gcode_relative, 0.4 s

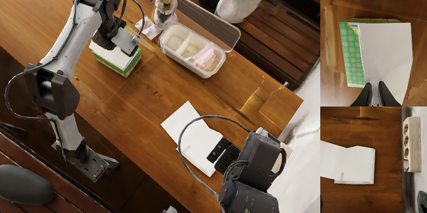R 277 -176 309, 43 0 -90, 1 -100 1, 98. L 371 342 181, 9 2 -100, -99 -12 -9, 9. Camera 125 -40 972, 20 15 -97, 61 -79 0

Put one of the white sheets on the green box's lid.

T2 G91 G1 X19.2 Y4.6 Z-27.3 A-0.4 B0.0 C0.3 S0.0
